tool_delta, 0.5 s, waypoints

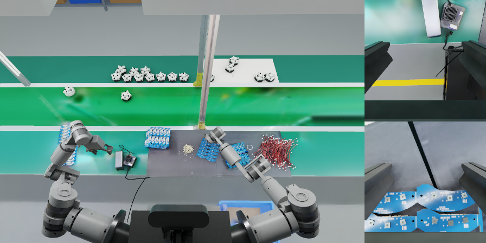R 219 1451 699, 21 88 43, 92 -3 -39, 72. L -487 1191 487, 2 100 3, 100 -2 -2, 74. Camera 1463, -1 86 51, 100 1 0

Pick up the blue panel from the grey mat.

R446492471508500485502 L500500500500500500500
